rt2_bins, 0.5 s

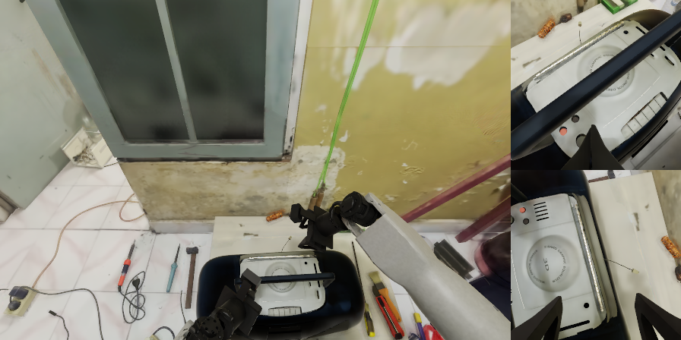R 493 -71 350, 10 51 -86, 98 -19 1, 59. L 347 73 304, 58 -45 -68, -59 -80 2, 0. Base. Camera 156 61 1035, 65 1 -76, 0 -100 -1

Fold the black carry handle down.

0 116 68 131 159 121 107 37 141 130 129 131 131 128 255 128 128 128
